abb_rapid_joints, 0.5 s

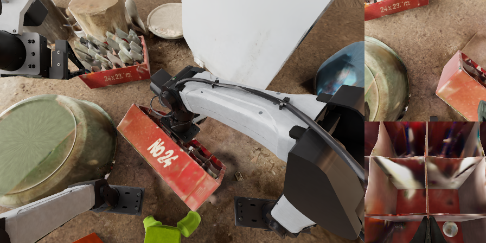R joints 49 111 82 -62 -17 88, 196 50 294, -23 17 -96, -63 -77 1, 2. L joints 13 76 98 -85 5 12, 267 297 534, 45 0 -89, 1 -100 0, 98. Camera 55 -2 789, 38 7 -92, 8 -100 -4
T_ROB_R: MoveAbsJ [49.3,111.0,82.4,-62.2,-16.6,88.4], vmax, fine, tool0;
T_ROB_R: g_MoveTo 2.1;
T_ROB_L: MoveAbsJ [12.9,76.4,97.5,-85.0,5.4,11.6], vmax, fine, tool0;
T_ROB_L: g_MoveTo 98.2;

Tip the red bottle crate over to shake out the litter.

T_ROB_R: MoveAbsJ [46.6,100.2,65.0,-48.0,-35.4,109.1], vmax, fine, tool0;
T_ROB_R: g_MoveTo 0.5;
